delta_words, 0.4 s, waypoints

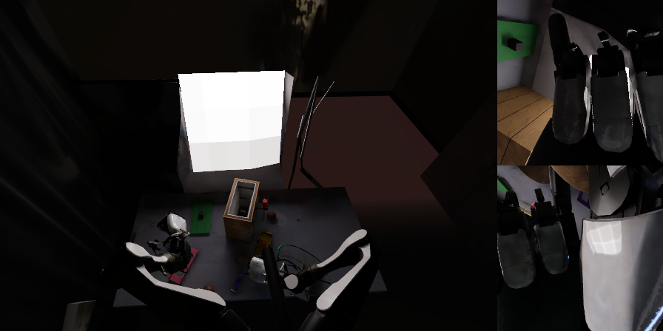R 79 1111 359, 10 97 24, 93 -1 -36, 40, tips 17 102 74, 18 37 80, 19 75 9, 38 72 0, 53 70 -9. L -357 962 464, -35 91 22, 1 -23 97, 64, tips 26 -118 71, 27 -29 75, 21 -77 4, 37 -74 -6, 52 -73 -17. Camera 1165, 1 74 67, 100 -1 0

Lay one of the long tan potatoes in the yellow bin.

R left 12 up 43 away 92 tipaway 1 tipleft 1 close 40 L right 0 close 3t500500500i500500500
